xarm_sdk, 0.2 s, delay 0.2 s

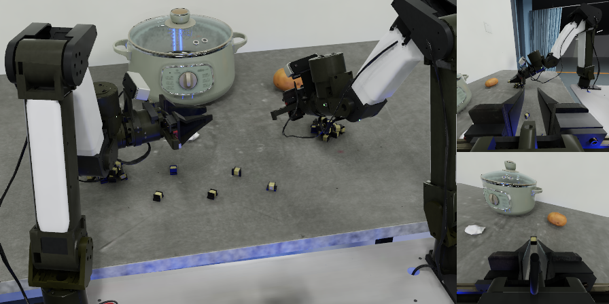R 448 -154 82, 88 22 -43, 29 -95 11, 12. L 289 51 158, 20 -98 0, -98 -20 -1, 26. Camera -756 208 748, 83 -16 -53, -19 -98 0
right.set_servo_cartesian([448.2, -154.4, 81.9, 165.6, -63.9, 30.0])
right.set_gripper_position(120)
left.set_servo_cartesian([288.7, 51.4, 157.9, -66.9, -89.4, 168.5])
left.set_gripper_position(249)

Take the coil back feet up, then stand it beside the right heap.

right.set_servo_cartesian([458.9, -162.8, 51.1, 179.9, -56.0, 2.1])
right.set_gripper_position(0)
left.set_servo_cartesian([288.7, 51.4, 158.0, -81.0, -89.4, 182.7])
left.set_gripper_position(251)
